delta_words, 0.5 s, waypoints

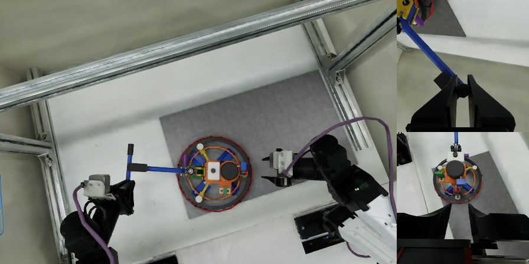R 194 783 44, -85 53 6, 5 -2 100, 45. L -194 760 2, 17 48 86, -96 28 4, 16. Camera 956, 0 98 19, 100 0 0

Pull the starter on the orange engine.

R right 18 up 18 away 4 tipnear 1 cw 3 open 1 L right 5 near 2 cw 1 tipright 1 close 15
